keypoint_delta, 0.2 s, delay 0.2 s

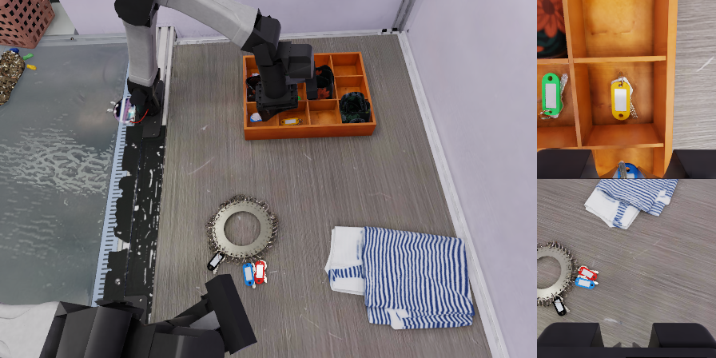R -92 644 40, 51 83 23, 41 1 -91, 12. L -14 779 584, 16 99 -2, 1 -2 -100, 18. Camera 832, 0 89 45, 100 0 0

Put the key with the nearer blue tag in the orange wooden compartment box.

R500500500498500504502500496 L504527499496500523495499487
